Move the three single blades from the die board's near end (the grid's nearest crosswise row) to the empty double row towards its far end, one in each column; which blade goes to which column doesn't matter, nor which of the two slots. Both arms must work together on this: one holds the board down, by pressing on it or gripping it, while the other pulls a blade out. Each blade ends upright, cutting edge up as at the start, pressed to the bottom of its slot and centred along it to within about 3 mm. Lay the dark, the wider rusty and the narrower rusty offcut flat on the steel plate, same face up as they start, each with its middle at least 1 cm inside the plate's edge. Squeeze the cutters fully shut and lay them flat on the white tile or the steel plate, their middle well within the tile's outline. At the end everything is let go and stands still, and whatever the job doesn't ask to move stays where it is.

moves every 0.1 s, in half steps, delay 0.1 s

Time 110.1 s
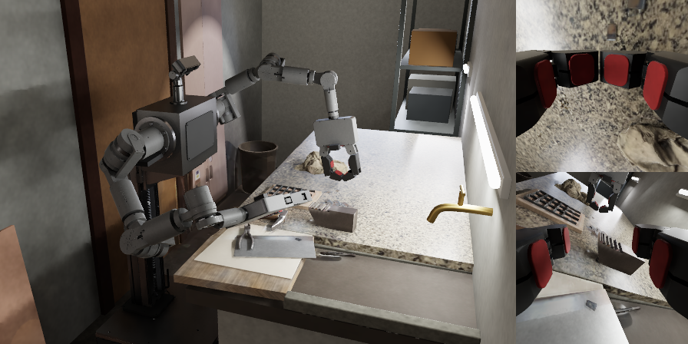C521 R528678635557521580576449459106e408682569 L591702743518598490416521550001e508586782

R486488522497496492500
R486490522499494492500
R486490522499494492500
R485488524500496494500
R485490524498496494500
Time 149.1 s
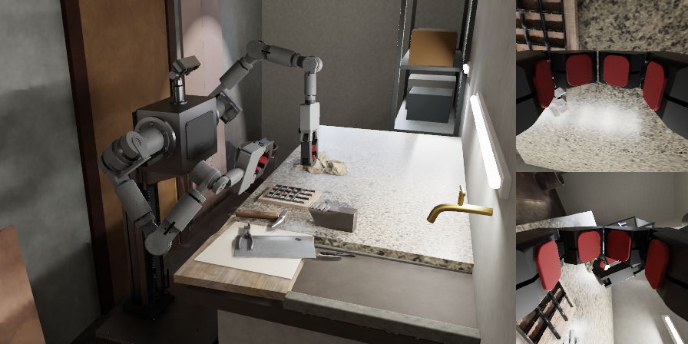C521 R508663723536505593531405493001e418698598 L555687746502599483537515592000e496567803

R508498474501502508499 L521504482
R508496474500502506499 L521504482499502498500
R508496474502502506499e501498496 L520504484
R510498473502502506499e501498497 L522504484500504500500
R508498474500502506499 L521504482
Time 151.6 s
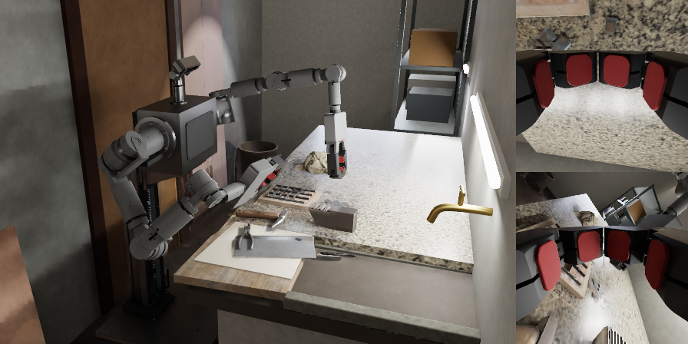C521 R517668687546510588554418481001e410694584 L583693724507598480546515588000e517598782

R506506475502504506499 L491524499
R508506474502504506499 L491524499
R507506472502502506499 L492522501
R505506477502502506499 L496518499
R503504480501502504499 L497508499
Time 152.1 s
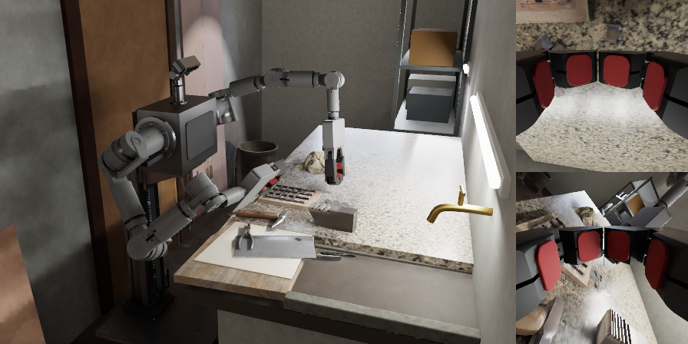C521 R519670680548511587558422478001e408694582 L580700724506598480546515588000e515595783

R505506477500502506499
R506508475500504506499
R507506472502504506499
R507506472502502506499
R505506473502502506499
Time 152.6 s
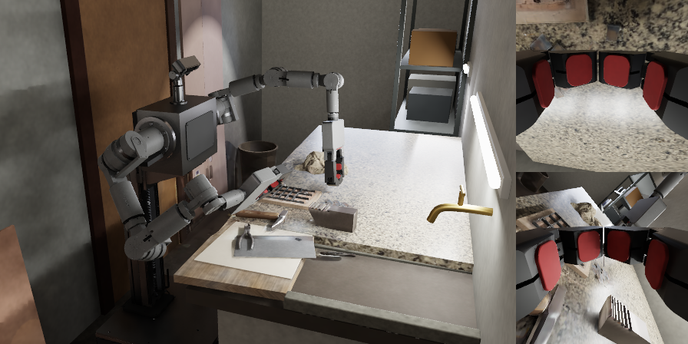C521 R520671674549512586561425476001e407692580 L580701724506598480546515588000e515594783

R506504475502504506499
R506504475502504506499
R507506472502502506499
R507508472502502506499
R506506475500504506499 Le493500492
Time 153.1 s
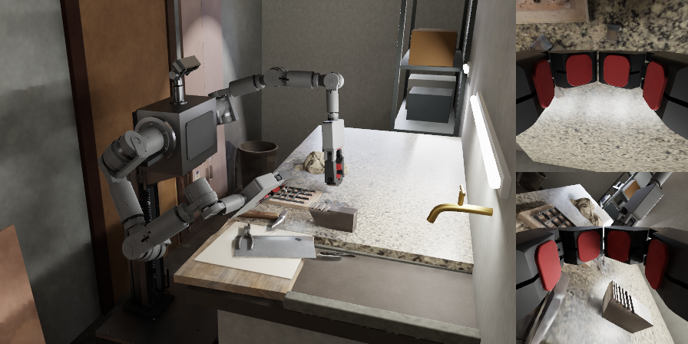C521 R522673666551513585564429473001e406691578 L580701724506598480546515588000e515594783

R506506475500504506499 Le492502490
R507506472502504506499
R507506472502502506499
R505506473502502506499
R506504475501504504499
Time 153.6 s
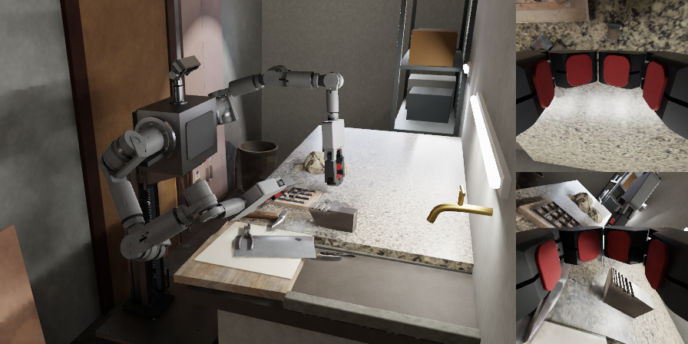C521 R523675659552515584568433470001e406690576 L580701724507598480546515588000e514594782

R508504474502504506499
R508506474502502506499
R507506472500502506499
R505504473500504506499
R505504473502504506499
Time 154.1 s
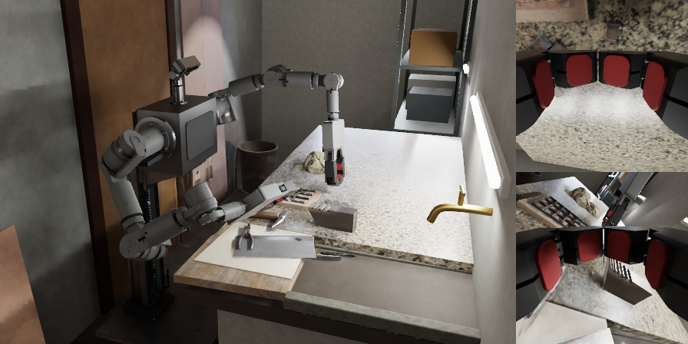C521 R525677652554517583570436467001e406688574 L580701724507598480546515588000e514595782

R507506472502504506499
R507508472502502506499
R508504474502502506499
R506504475501504504499
R505506473502504506499
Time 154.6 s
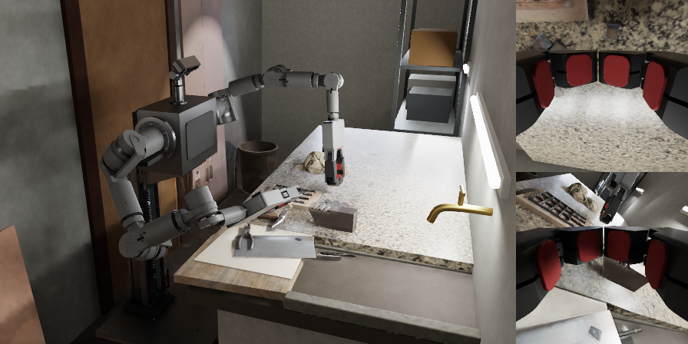C521 R526678645555518581572441464001e406686572 L580701724507598480546515588000e514595782

R506506475500502506499
R507506472500502506499
R507504472502504506499
R507506472502504506499
R507506472502504506499
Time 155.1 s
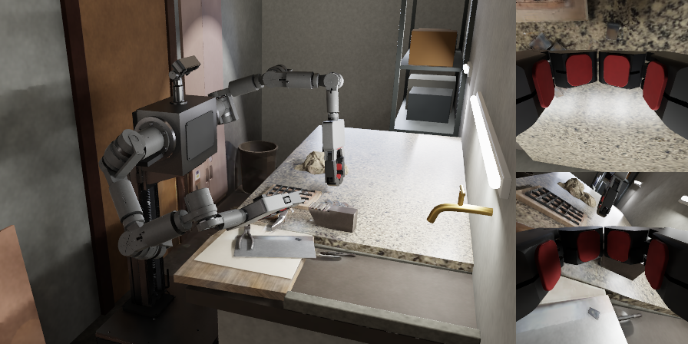C521 R528680638557520580574445461001e406684570 L580701724507598480546515588000e514595782

R508506474502504506499
R508506474502502506499
R507504472502502506499
R505504473499504504499
R505506473500504506499
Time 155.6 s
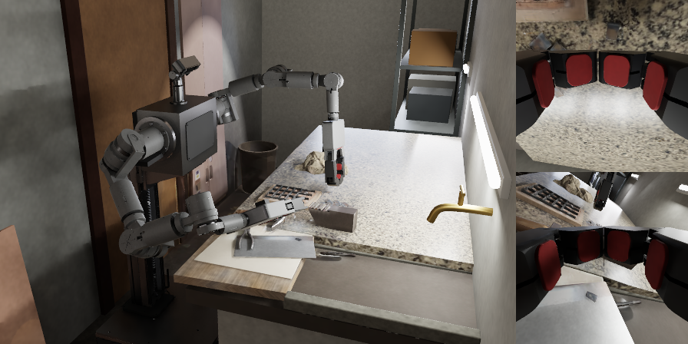C521 R529682631558521579576450458001e408682568 L580701724507598480546515588000e514595782

R507506472502504506499 Le495502491
R508504474502502506499 Le495502491
R507506472502502506499
R509504471501504504499
R507508472501504504499
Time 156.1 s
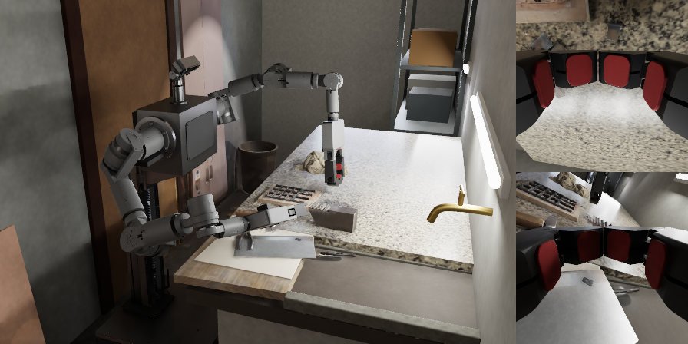C521 R531684624559523578577454455001e409679567 L580701723507598480546515588000e513595781

R506510475499502504499
R507512476500502506499
R507512476
R507512476501502504499
R503506484
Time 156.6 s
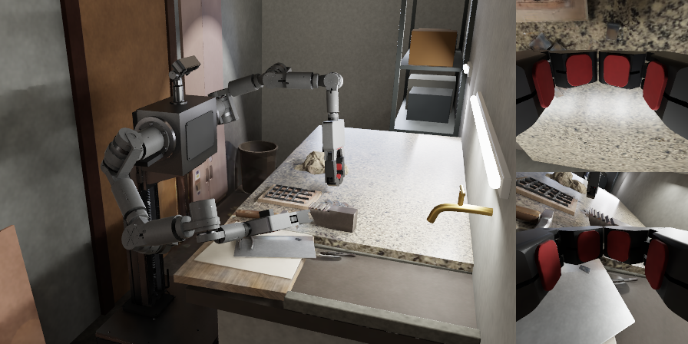C521 R532686618559524577578458453001e411677565 L580701724507598480546515588000e513595781

R502508489
R503514490
R505516490
R502514489
R503512490
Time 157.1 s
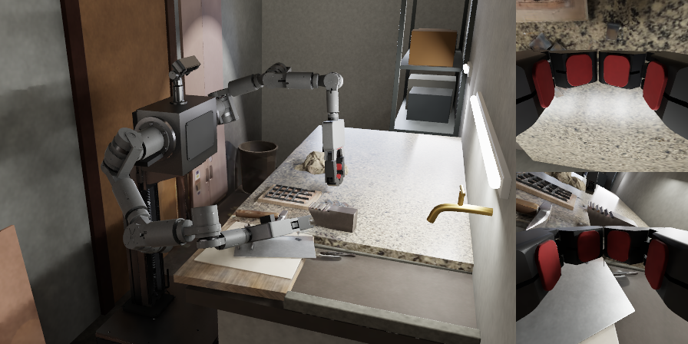C521 R533690615559525577578459453001e412676565 L580701724507598480546515588000e513595781

R504510492
R504508492
R502508493501502502499
R502508493
R502508493
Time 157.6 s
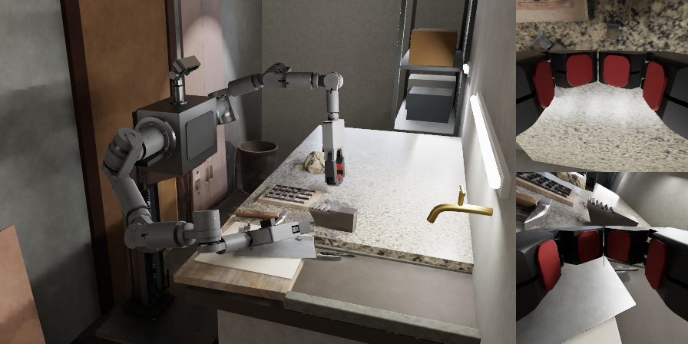C521 R533692613559525577578459453001e413676566 L580701724507598480546515588000e513595781

R502506493
R502506495
R502506495
R502504495
R502504495
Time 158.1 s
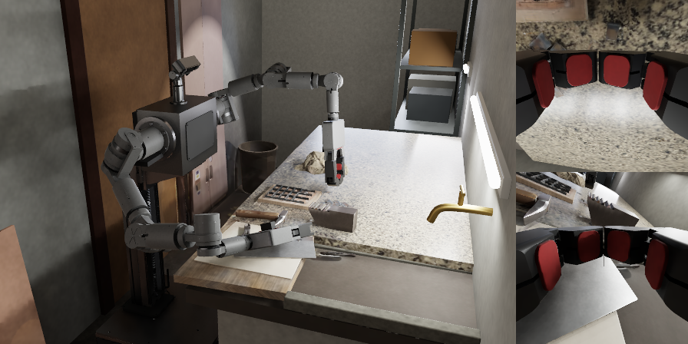C521 R533694612559525576578460452001e413676566 L580701724507598480546515588000e513595781

R502504495
R501504496
R501504496
R502504495 Le495502491
R502504495 Le495502491
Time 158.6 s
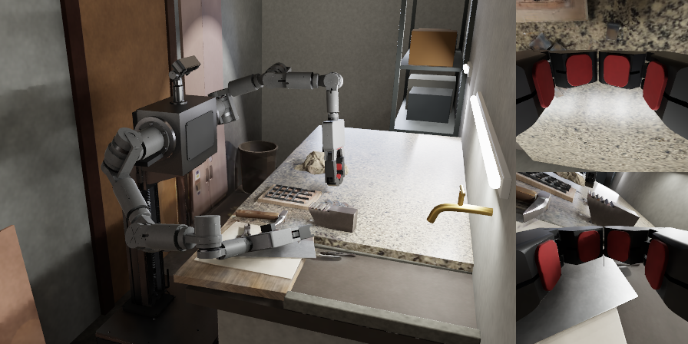C521 R533695611559525576578460452001e413675566 L581701724507598480546514588000e513595781

R502504495
R502504495
R501504496
R501502497
hold
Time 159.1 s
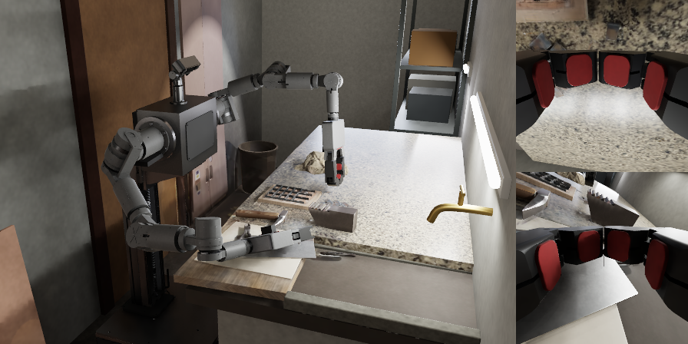C521 R534696611559525576578460452001e414675566 L580701724507598480546515588000e513596780

hold
hold
hold
R501496497500500500515
R502492499500500500515
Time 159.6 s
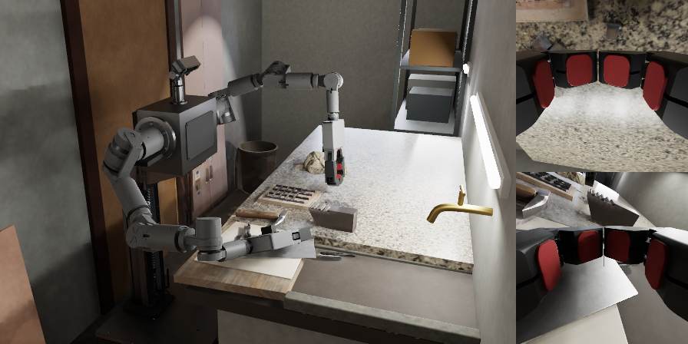C521 R534696611560525576578460452001e414675566 L580701724507598480546515588000e513596780

R500486500500500500525
R500482500500500500505
R500470500500500500522
R500462500500500500531
R494446513499498496540
